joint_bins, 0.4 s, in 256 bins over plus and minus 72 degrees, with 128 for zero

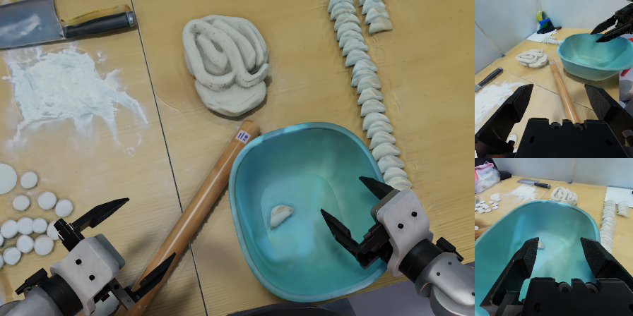R joints 32 -91 36 -41 45 -32 -27, 177 -155 111, 81 38 -45, 41 -91 -3, 63. L joints -36 105 -76 -36 -51 -24 -9, 199 96 141, 45 -78 -44, -89 -45 -11, 82. Camera 114 5 723, 24 -6 -97, -26 -97 0

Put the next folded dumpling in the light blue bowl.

138 97 140 152 124 77 120 198 128 128 128 128 128 128 128 255
